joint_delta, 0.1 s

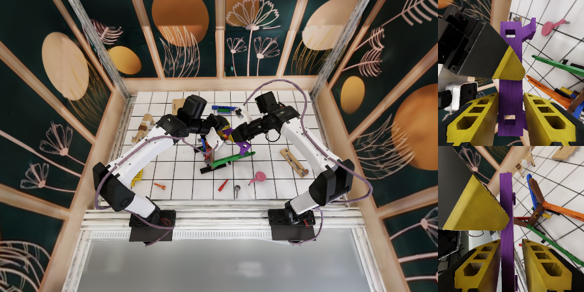R joints 27 86 83 -56 -48 -4, 260 -46 270, -1 82 -58, 68 -42 -60, 28. L joints -40 86 84 -38 23 102, 279 -16 291, 28 -75 -60, -31 52 -80, 33. Camera -182 3 951, 51 1 -86, -1 -100 -1

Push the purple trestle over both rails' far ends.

R497493501508509503501 L502502500479499502467
